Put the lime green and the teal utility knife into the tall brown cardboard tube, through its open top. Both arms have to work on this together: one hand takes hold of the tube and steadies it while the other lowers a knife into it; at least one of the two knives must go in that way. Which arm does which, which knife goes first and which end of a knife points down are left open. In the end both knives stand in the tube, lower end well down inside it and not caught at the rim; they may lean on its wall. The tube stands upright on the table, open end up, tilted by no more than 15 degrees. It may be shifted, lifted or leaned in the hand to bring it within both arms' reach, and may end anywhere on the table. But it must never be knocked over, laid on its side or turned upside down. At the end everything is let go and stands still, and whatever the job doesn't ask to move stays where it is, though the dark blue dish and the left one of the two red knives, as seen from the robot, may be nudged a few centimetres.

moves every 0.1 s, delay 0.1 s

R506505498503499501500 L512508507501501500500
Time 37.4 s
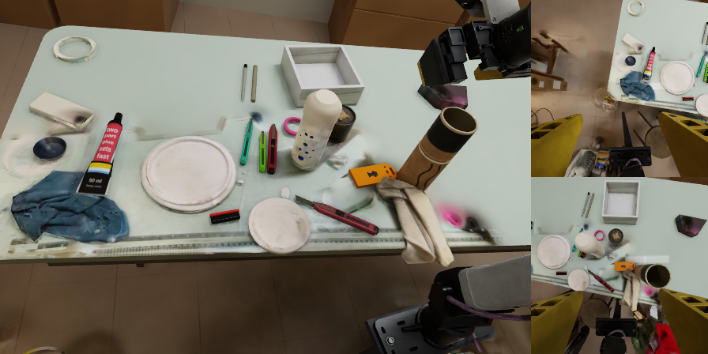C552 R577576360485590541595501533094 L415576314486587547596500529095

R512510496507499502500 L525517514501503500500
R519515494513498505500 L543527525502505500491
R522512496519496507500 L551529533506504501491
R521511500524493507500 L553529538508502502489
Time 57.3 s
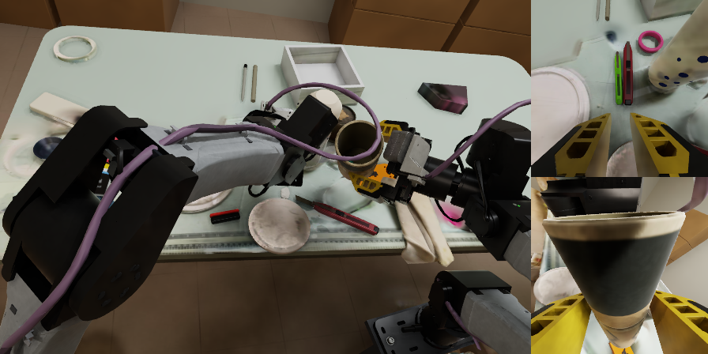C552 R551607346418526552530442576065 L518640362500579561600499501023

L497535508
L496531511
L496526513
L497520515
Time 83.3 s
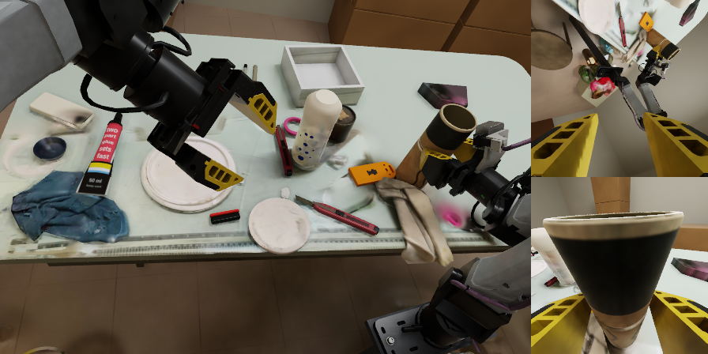C552 R598623369453517587588499547065 L508578316577564496548447570056

R503506499498503500490
R502504499
R502503499
R501503499
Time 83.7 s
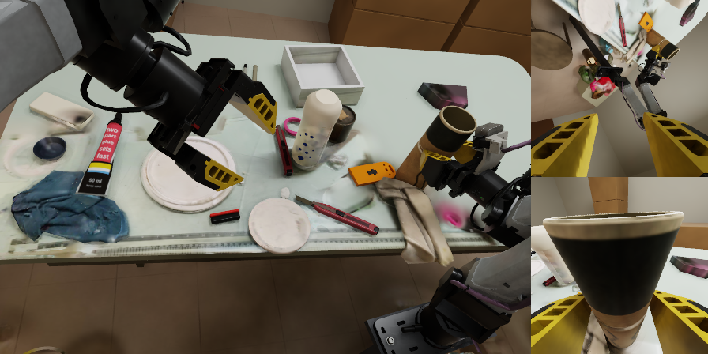C552 R599623369455518588589499546065 L508578316577564496548447570056

R501502499
R501502500
R501502499
R500502499
R500502499
R500502499
R500502499
R499502499
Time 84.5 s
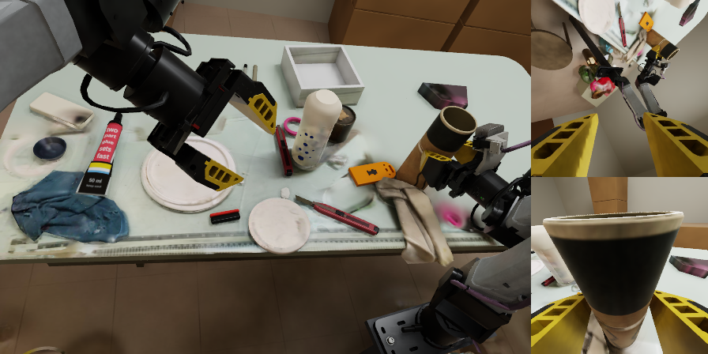C552 R599624369456518588589499545065 L508578316577564496548447570056

R499502500
R499502500
R499502500
R499502500
R499502500
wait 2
R499502500500500501529
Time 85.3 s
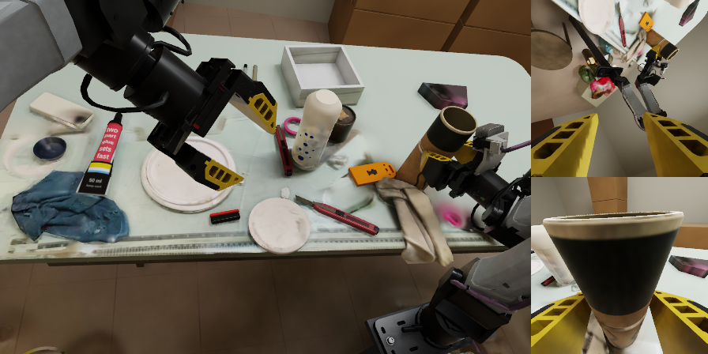C552 R599624369456518588589499545065 L508578316577564496548447570056

R499502499500500501529
R500501500500500501525
R500495501
R500493502503499499500
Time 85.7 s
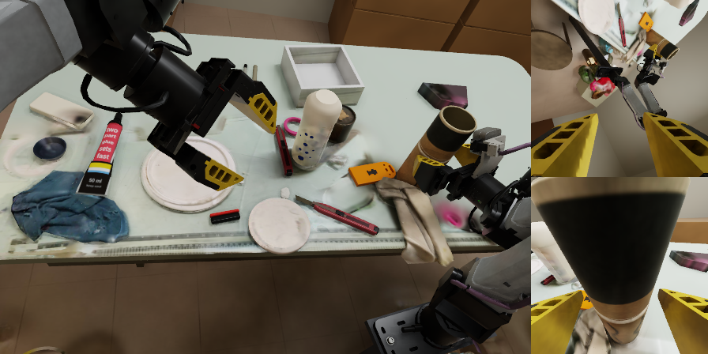C552 R599626368457520588590502544093 L508578316577564496548447570056

R500493502503499499500
R505492494503499498500
R509491485502499498500
R513485474501498498500
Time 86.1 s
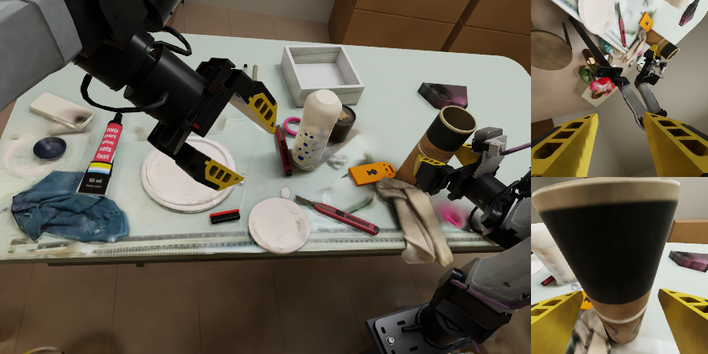C552 R600625367458519589590502543093 L508578316577564496548447570056

R511481467499496498500
R505485470497494500500
R500479468492493501500
R496473464486492503500
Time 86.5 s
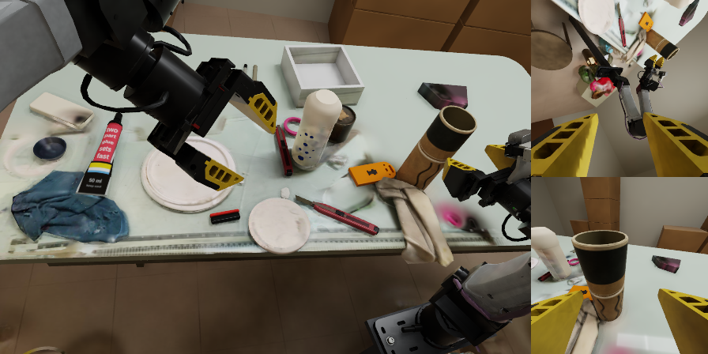C552 R609617360463521591592493539093 L508578316577564496548447570056

R494468465487493503500
R492464465488493502500
R486472470490493504500
R482482476493494505500
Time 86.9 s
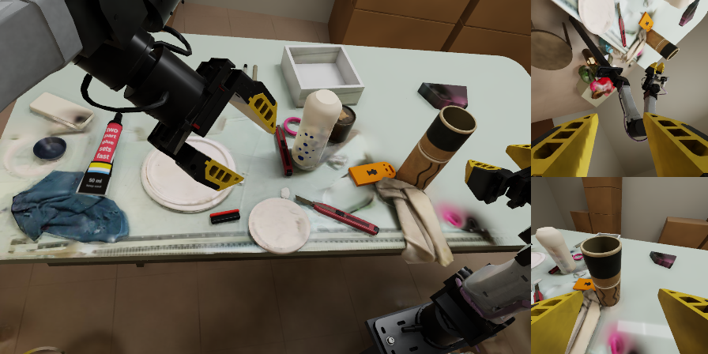C552 R613610355462530588591493542093 L508578316577564496548447570056

R480494483494495507500
R481501489496496507500
R488500493497498505500
R492499496498499504500
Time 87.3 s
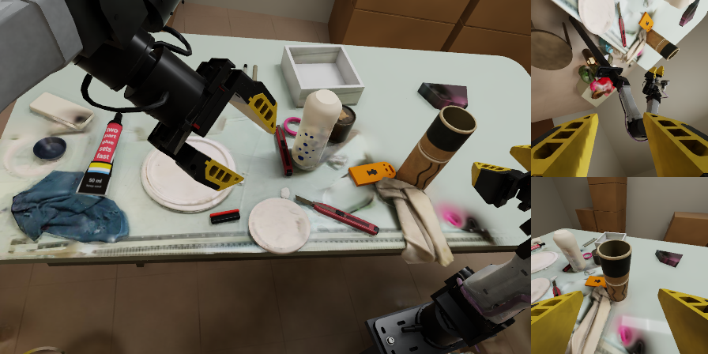C552 R611607351458533585589497545093 L508578316577564496548447570056

R494498497499499503500
R496498497
R497498498
R499498499
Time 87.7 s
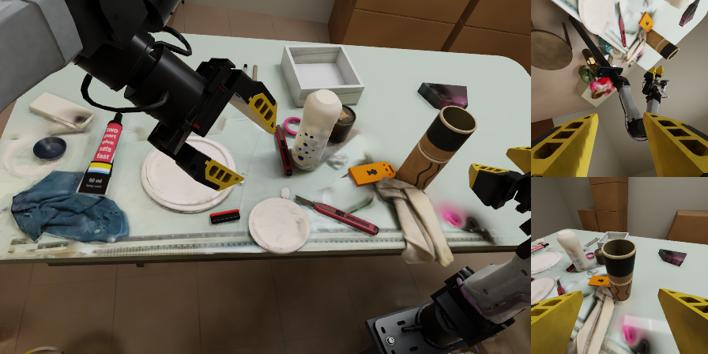C552 R609607350456533584589499546093 L508578316577564496548447570056

R501497501
R501498501
R501498501
hold
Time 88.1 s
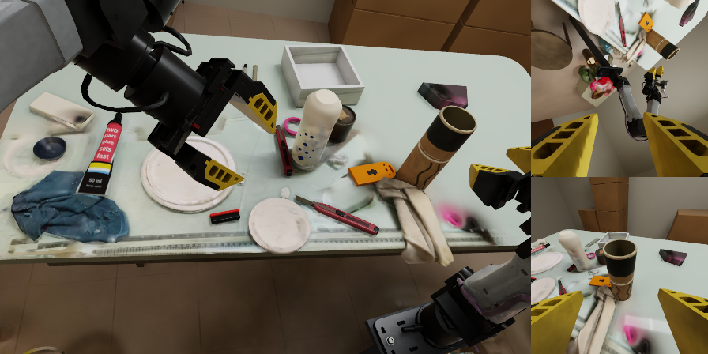C552 R609607350456533584588500547093 L508578316577564496548447570056

hold
hold
hold
hold
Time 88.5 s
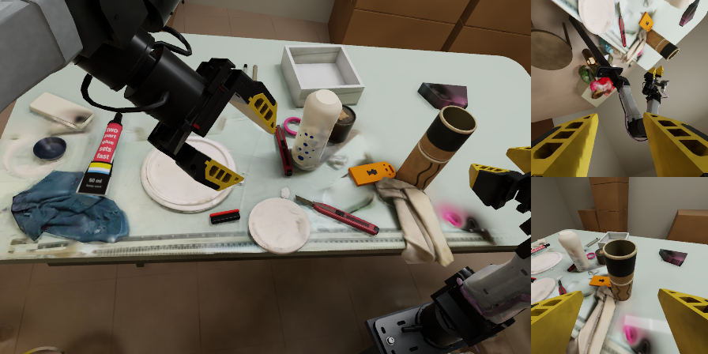C552 R609607350456533584588500547093 L508578316577564496548447570056

hold
hold
hold
hold
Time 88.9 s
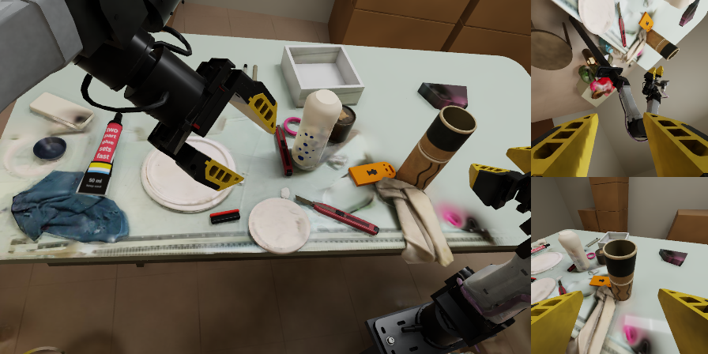C552 R609607350456533584589500547093 L508578316577564496548447570056

hold
hold
hold
hold
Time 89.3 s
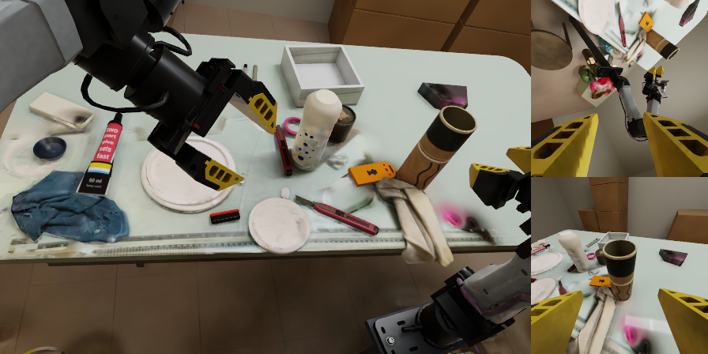C552 R609607350456533584589500546093 L508578316577564496548447570056

done
